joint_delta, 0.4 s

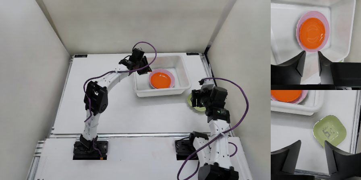R joints -15 41 40 -36 -17 -18, 239 -328 184, 81 8 -58, 16 -98 9, 57. L joints -35 123 110 -31 5 -47, 452 -54 176, 55 -48 -68, 0 -81 58, 28. Camera -178 31 967, 52 0 -85, -1 -100 -1

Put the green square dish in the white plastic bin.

R489508449528466355491 L551380374494521517499
